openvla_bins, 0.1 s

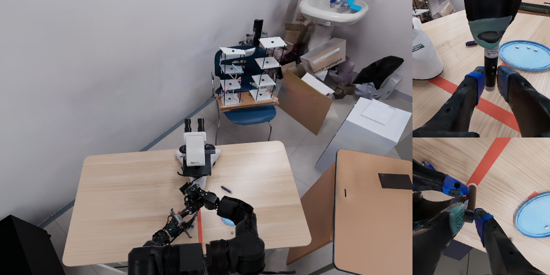R -49 338 1180, 1 56 83, 79 -52 33, 12. L -54 367 1209, 80 -51 33, 60 66 -45, 11. Camera 1285, -2 -56 -83

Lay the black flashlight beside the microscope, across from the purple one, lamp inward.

128 128 128 128 128 128 0 128 128 128 128 128 128 71
